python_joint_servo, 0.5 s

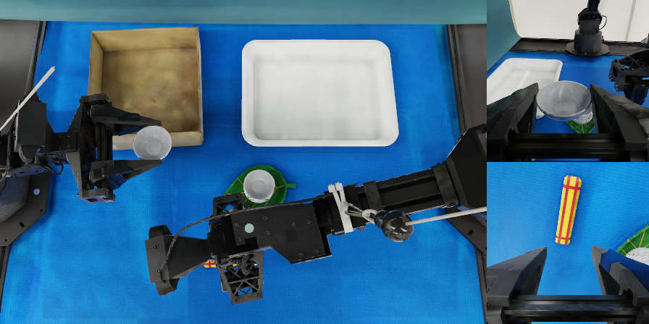R joints 13 30 -16 1 75 0, -113 14 93, -1 1 -100, 98 21 -1, 46. L joints 6 -24 75 0 -51 0, 32 138 211, 11 -99 0, -99 -11 0, 53. Camera -167 5 798, 28 0 -96, 2 -100 0
right.servo_j([0.222, 0.523, -0.272, 0.021, 1.313, 0.000])
right.gripper.move(0.046)
left.servo_j([0.098, -0.423, 1.309, -0.007, -0.894, 0.001])
left.gripper.move(0.053)

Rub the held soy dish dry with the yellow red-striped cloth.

right.servo_j([0.231, 0.568, -0.244, 0.016, 1.256, 0.130])
left.servo_j([0.098, -0.423, 1.309, -0.005, -0.893, 0.003])
left.gripper.move(0.013)
